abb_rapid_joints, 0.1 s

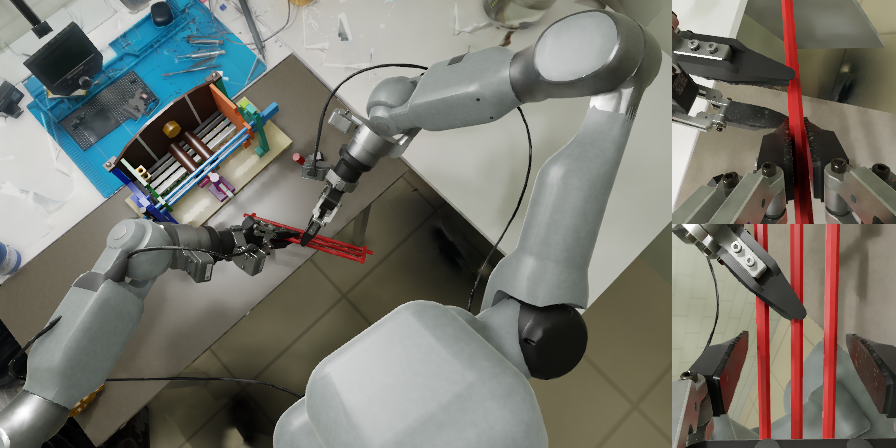R joints -116 -49 48 105 123 -27 -46, 337 -56 78, -26 77 -59, 45 -44 -77, 66. L joints -19 -40 67 -104 -19 -30 46, 349 -34 77, -22 -77 -59, -48 62 -63, 8. Camera 98 34 1074, 22 -14 -96, -55 -84 0
T_ROB_R: MoveAbsJ [-116.1,-49.0,48.3,104.8,123.1,-26.7,-46.1], vmax, fine, tool0;
T_ROB_R: g_MoveTo 65.9;
T_ROB_L: MoveAbsJ [-18.9,-40.2,66.8,-103.9,-19.4,-29.8,46.4], vmax, fine, tool0;
T_ROB_L: g_MoveTo 7.8;

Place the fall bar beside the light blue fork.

T_ROB_R: MoveAbsJ [-115.5,-48.7,47.9,104.3,122.1,-27.4,-47.4], vmax, fine, tool0;
T_ROB_R: g_MoveTo 66.1;
T_ROB_L: g_MoveTo 0.0;
